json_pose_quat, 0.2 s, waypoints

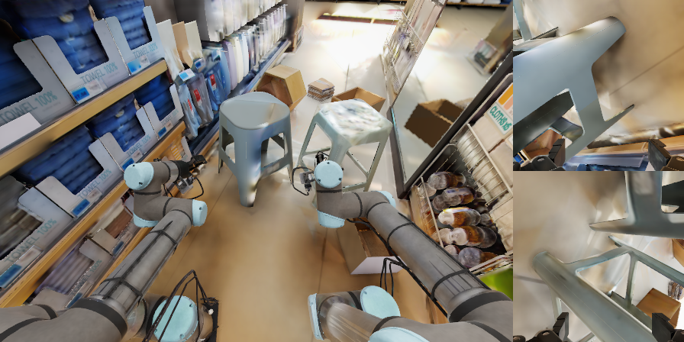R 475 -235 319, 66 -28 -70, 75 19 63, 88. L 511 291 336, 70 -32 -63, -20 76 -61, 87. Camera -111 67 969, 68 -3 -73, -4 -100 -1
{"right": {"position": [0.475, -0.235, 0.319], "rotation": [0.366, 0.623, 0.678, 0.132], "gripper": 0.088}, "left": {"position": [0.511, 0.291, 0.336], "rotation": [0.334, -0.218, 0.877, -0.266], "gripper": 0.087}}

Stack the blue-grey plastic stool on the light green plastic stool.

{"right": {"position": [0.484, -0.218, 0.328], "rotation": [0.378, 0.611, 0.674, 0.169], "gripper": 0.087}, "left": {"position": [0.523, 0.285, 0.325], "rotation": [0.339, -0.234, 0.863, -0.292]}}
